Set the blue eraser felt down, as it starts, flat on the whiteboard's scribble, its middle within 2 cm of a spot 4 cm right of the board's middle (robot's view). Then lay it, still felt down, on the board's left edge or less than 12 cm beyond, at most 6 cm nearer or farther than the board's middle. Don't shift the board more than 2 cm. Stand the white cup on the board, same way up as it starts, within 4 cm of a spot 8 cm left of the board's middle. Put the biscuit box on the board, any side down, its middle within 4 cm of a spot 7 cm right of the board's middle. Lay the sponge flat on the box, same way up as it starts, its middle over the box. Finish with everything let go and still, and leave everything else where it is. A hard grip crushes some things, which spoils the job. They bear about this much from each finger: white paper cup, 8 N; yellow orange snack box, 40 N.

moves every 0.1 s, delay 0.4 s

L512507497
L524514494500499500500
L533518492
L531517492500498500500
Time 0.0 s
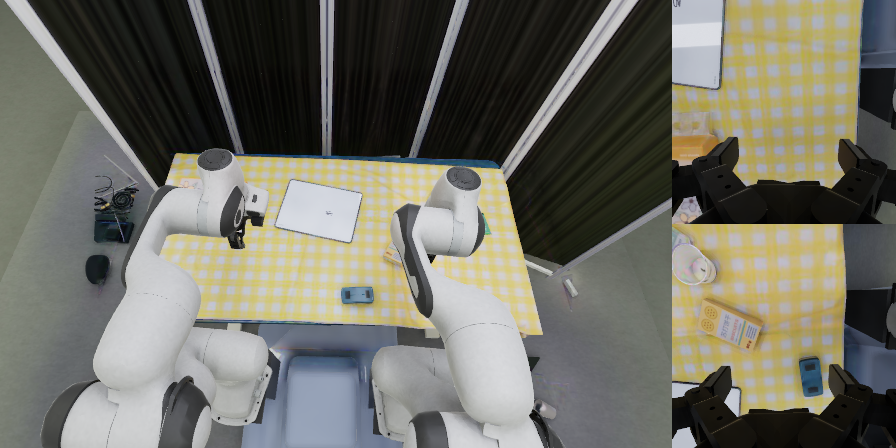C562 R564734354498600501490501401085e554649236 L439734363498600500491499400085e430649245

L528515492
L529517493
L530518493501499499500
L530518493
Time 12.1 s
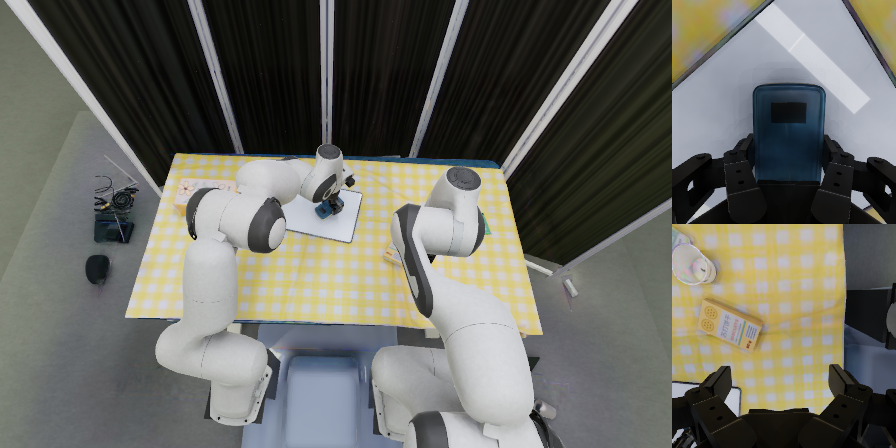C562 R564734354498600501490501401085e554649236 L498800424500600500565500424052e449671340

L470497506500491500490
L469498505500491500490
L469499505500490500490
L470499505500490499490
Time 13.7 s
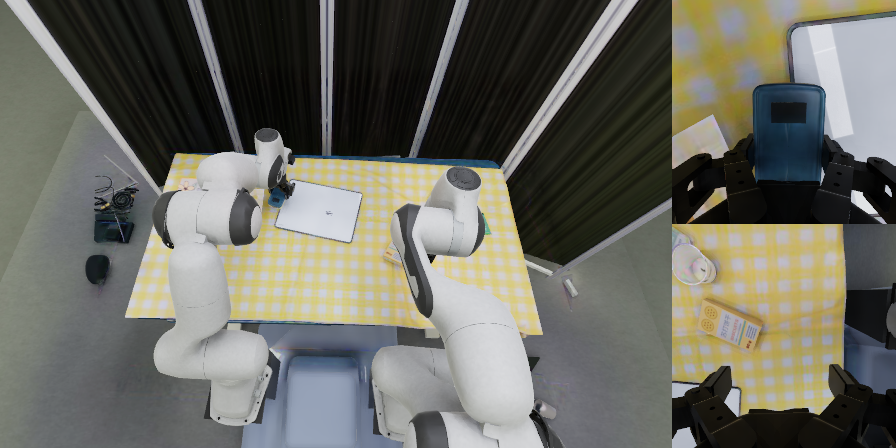C562 R564734354498600501490501401085e554649236 L450797435500600500595500469052e436668339

L498510501500497499490
L497508501500497500490
L499504501
L500504501
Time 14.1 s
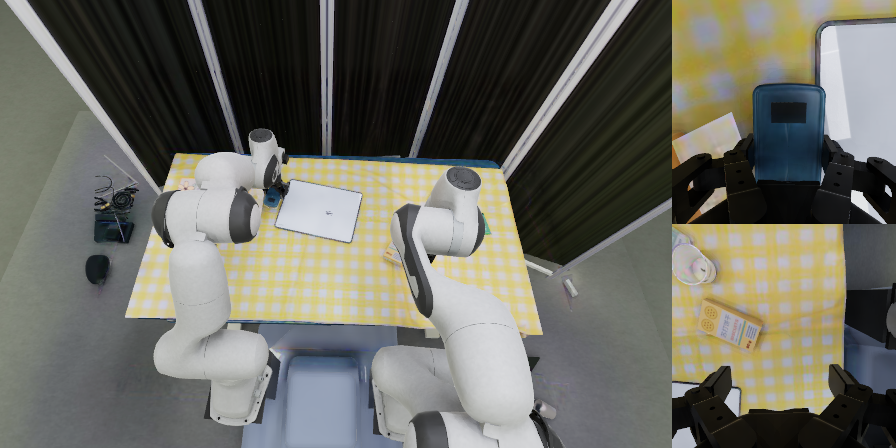C562 R564734354498600501490501401085e554649236 L446799436500600499597500475052e435669341

L500506501
L500506500
L500503500500500500514
L500500500500500500511
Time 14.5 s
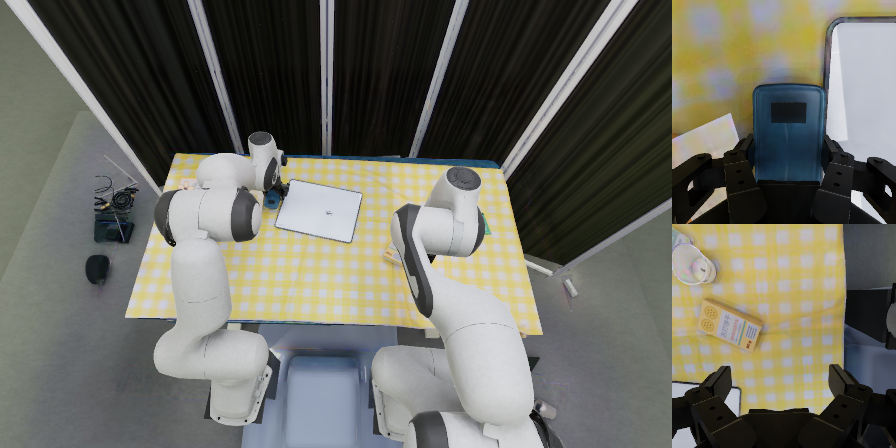C562 R564734354498600501490501401085e554649236 L445803436500600499598500478052e435671342

L500500500500500500511
L500500500500500500505
hold
hold
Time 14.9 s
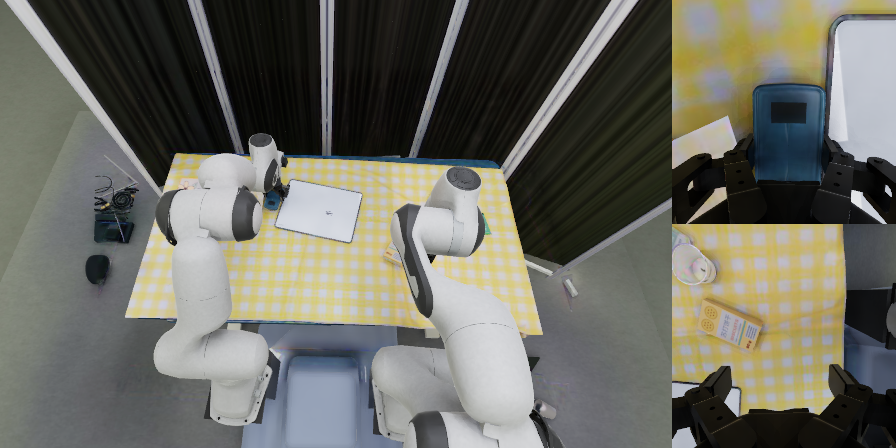C562 R564734354498600501490501401085e554649236 L445805436500600499598500478055e435672343

R507508509 L500491500
R514517517 L500481500
R519523524 L500470495
R518522524499499499500 L500467490
R516518522 L500471482499500499522
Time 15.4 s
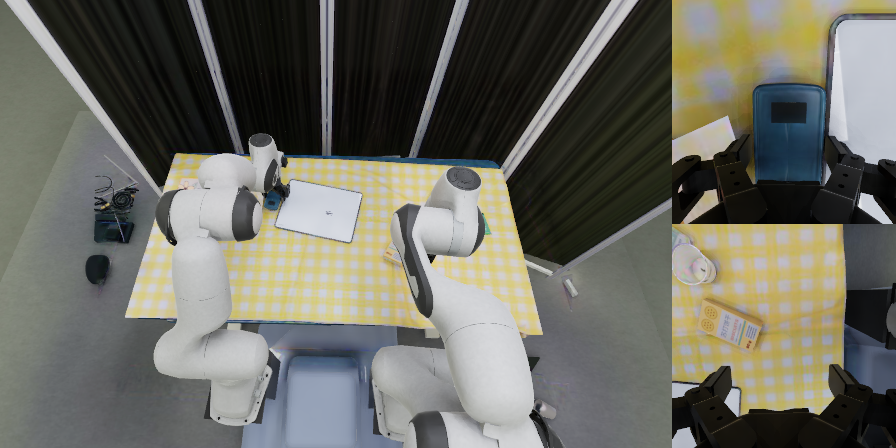C562 R565734355498600501490501401085e554649237 L445805437500600500598500478063e435671342

R517519521500499500500 L500475477500500499522
R518520521 L499478473500500500518
R518520522500499500500 L499478472500500500509
R516520522 L499480472
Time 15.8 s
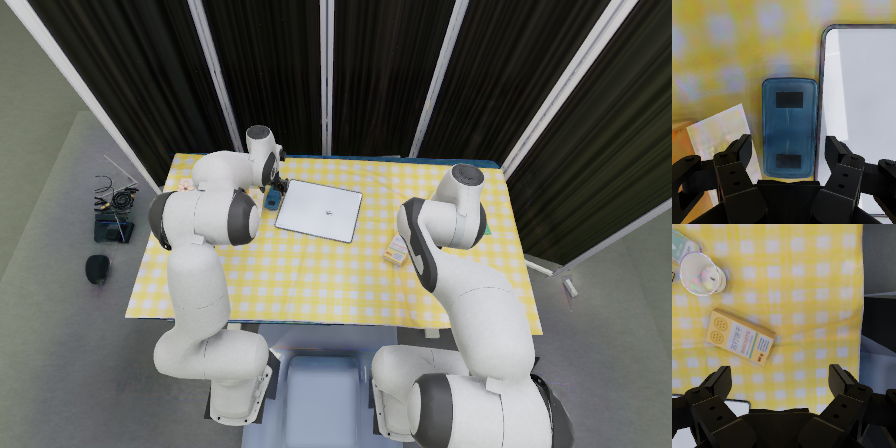C562 R571743363499600501490501400085e556645249 L444793435499600500598500478065e435665337

R516521522500499499500 L499481471
R517521521 L499482469
R517521521500499499500 L499482469
R517521521 L499482469
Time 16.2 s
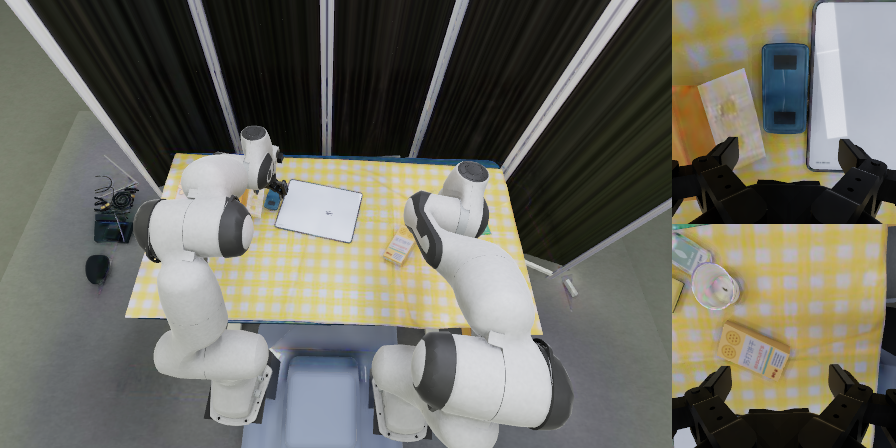C562 R579751371498600501491501400085e558642262 L444784425499600500598500478085e435657326

R517522521500499500500 L499483469
R516522521 L499483468
R515522521500499500500 L499484468
R515523520 L499484469
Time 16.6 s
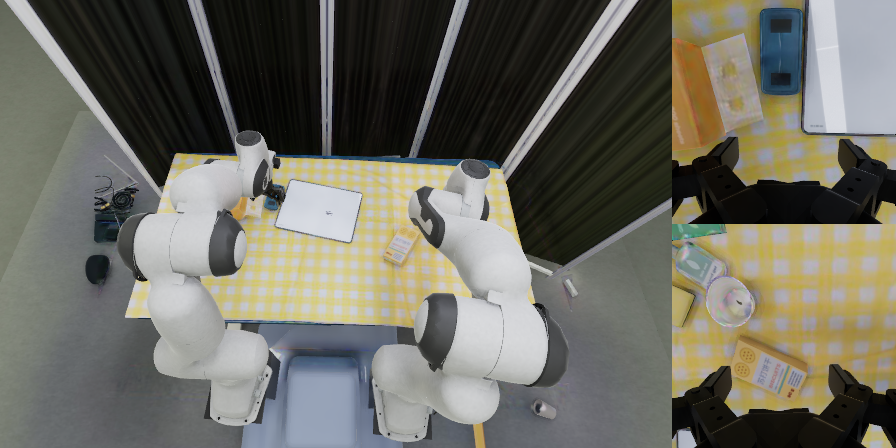C562 R585760379500600501492501400085e560642276 L443776413499600500598500478085e434650314

R514524520499499500500 L499484469
R515525519 L499485468
R514525519 L499485467
R511527516501499500500 L499485467
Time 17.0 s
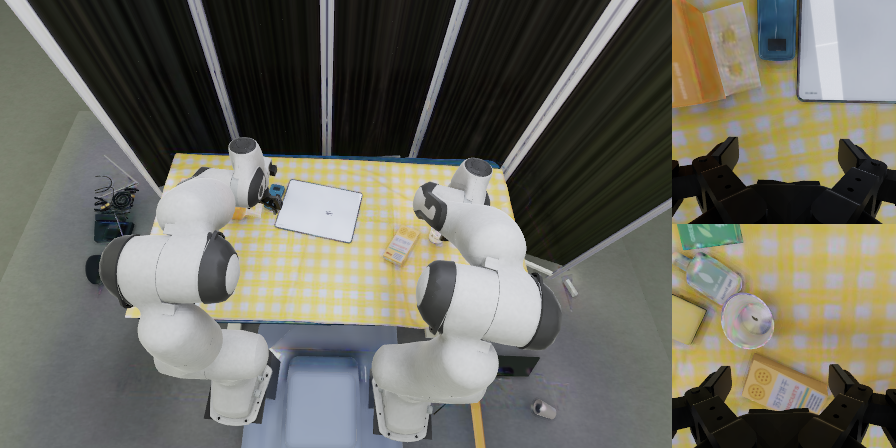C562 R592769387500600501494501400085e563645290 L442769401500600500598500478085e434645301

R509529513 L499485468
R504518507 L499485468
R501506503 L499486468
R499496501 L500492481
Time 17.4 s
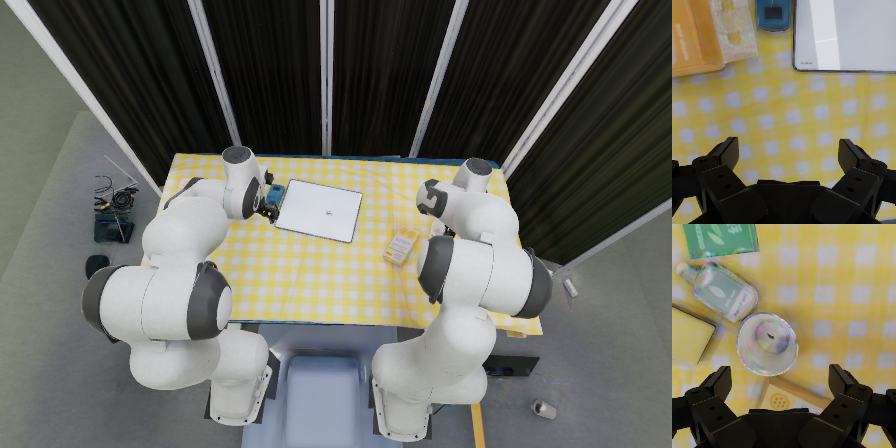C562 R598780394500600500495500400085e565649303 L441763388500600500598500478085e433642285

R499498500 L500493483
L500494483
L500491478
L500494486
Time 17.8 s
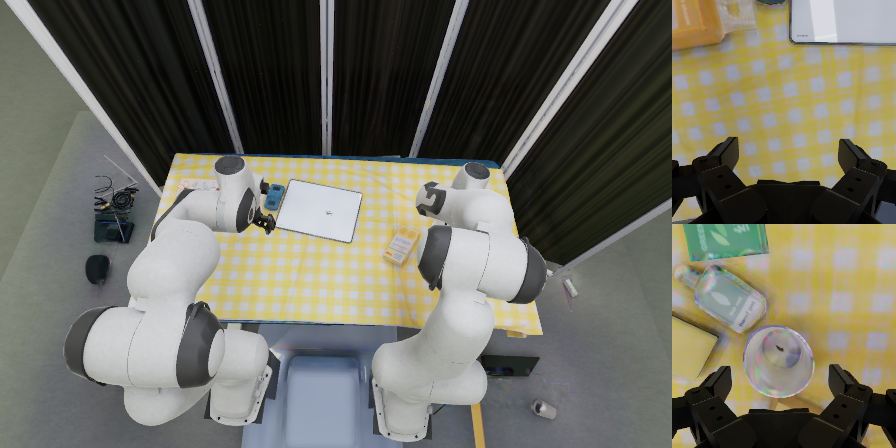C562 R600786397501600500495500400085e567652309 L440757377500600500598500478085e433642270

L501497490
L500498491
L500496488
L500496489
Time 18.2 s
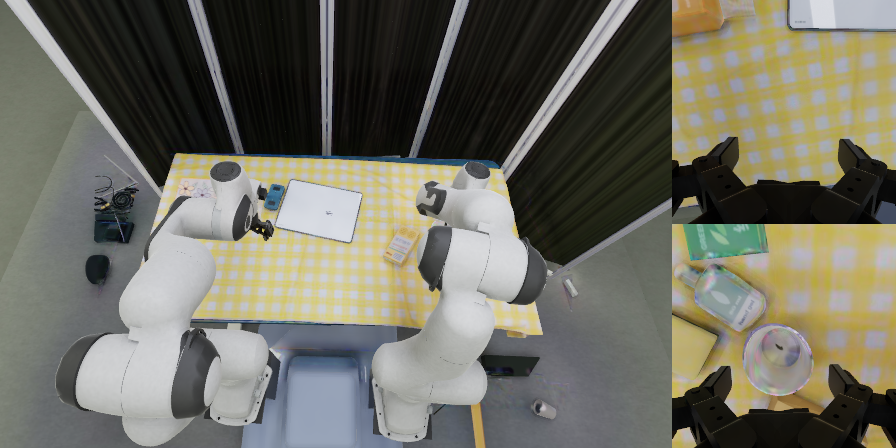C562 R600786397500600500495500400085e567652309 L440754370500600500598500478085e433644261

L500497491
L500497492
L500497492
L500497492
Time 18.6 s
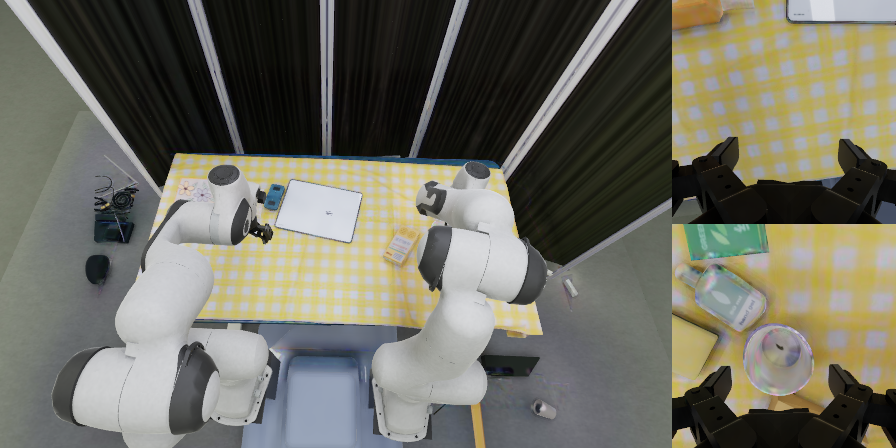C562 R600786397500600500495500400085e567652309 L439753367500600500598500478085e432645256

L501499495
L501500497
hold
hold
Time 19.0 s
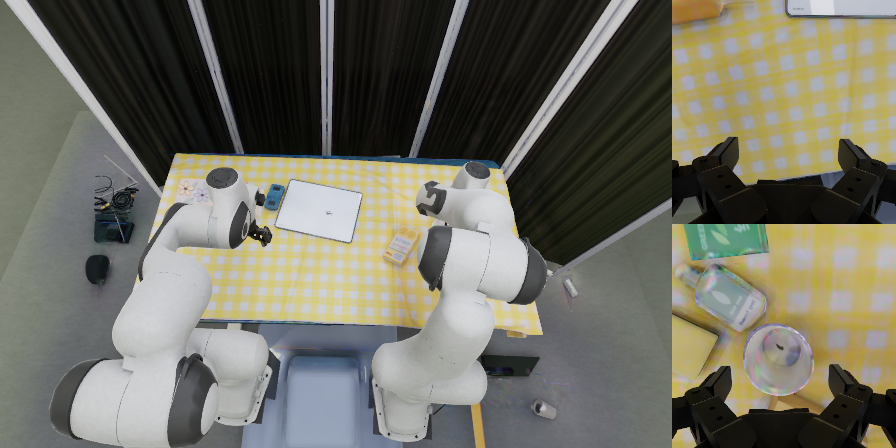C562 R600786397500600500495500400085e567652309 L439752364500600500598500478085e432647252

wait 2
R501511501499497500500
R501522502499495500500
R502530502
R501528501
R500520500
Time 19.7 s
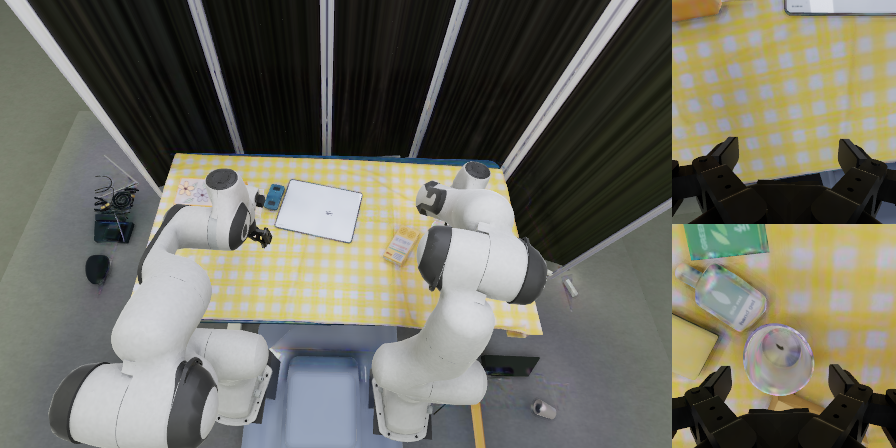C562 R600786397500600500496500400085e567653310 L439751363500600500598500478085e432647251

R499516501
R500512501
R500509500
R500504500501500500481
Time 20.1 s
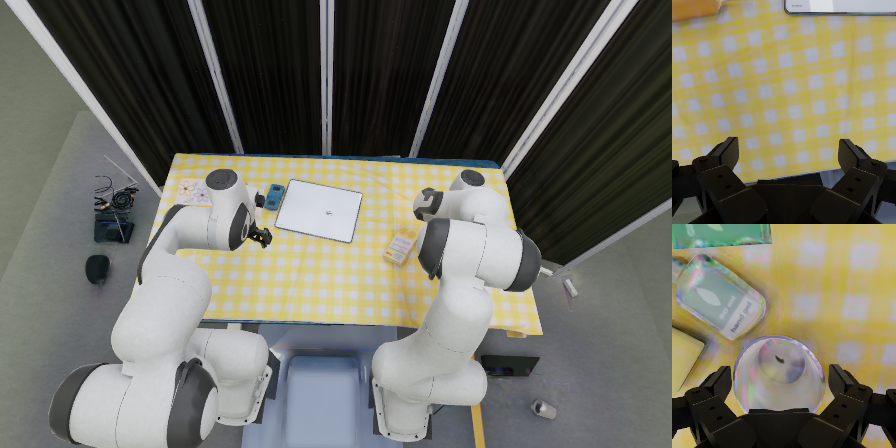C562 R600797397500600499499499400085e568657316 L439751363500600500598500478085e432647251

R500501500501500500481
R500500499500500500485
R500500499500500500494
hold
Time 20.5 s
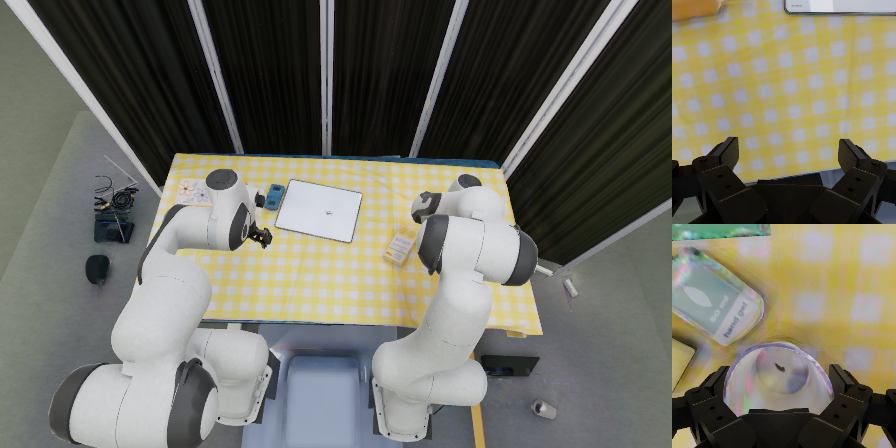C562 R600802397500600500499500400083e569659319 L439751363500600500598500478085e432647251

hold
R500493499
R500487499
R500478499
